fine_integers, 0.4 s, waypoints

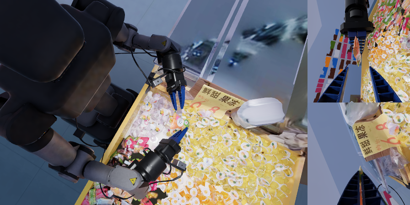R 447 25 419, 31 93 -21, -36 -9 -93, 3. L 387 100 434, 58 -80 -16, -35 -7 -93, 45. Camera 369 -104 1081, -13 25 -96, 89 46 0
44741,2489,41922,-16933,5568,-32,302,38695,9984,43353,-10394,20012,-19052,4534

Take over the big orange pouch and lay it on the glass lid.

44741,2489,41922,-16931,5574,-17,0,39972,5248,43443,-10193,20152,-18930,4537
